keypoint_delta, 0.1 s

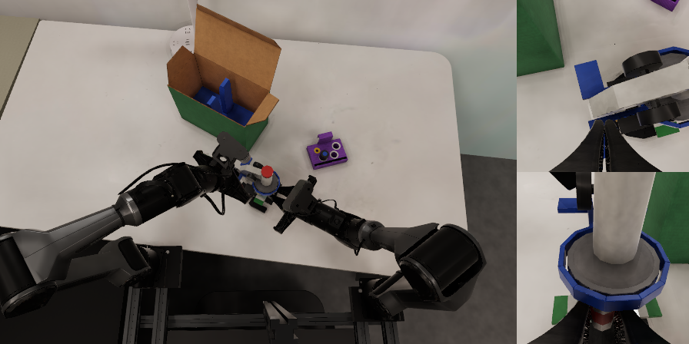R 41 789 232, -75 40 53, 57 0 82, 16. L -53 729 262, 36 85 39, 73 0 -68, 0. Camera 878, 0 94 34, 100 0 0

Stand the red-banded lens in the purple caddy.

R507500511500500497480500473 L500500500
